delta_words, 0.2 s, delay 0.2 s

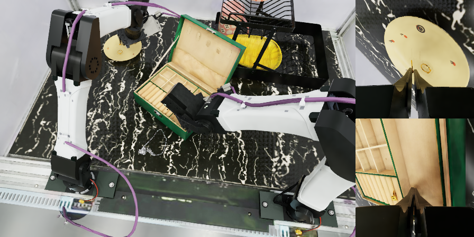R 10 626 358, -5 76 65, 48 59 -65, 0. L -213 634 685, -24 82 53, 42 58 -70, 2. Camera 679, 0 88 48, 100 0 0

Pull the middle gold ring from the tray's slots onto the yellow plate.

R right 4 down 7 near 4 tipnear 2 tipright 1 L left 14 down 8 away 15 tipaway 4 ccw 1 tipleft 2 close 2
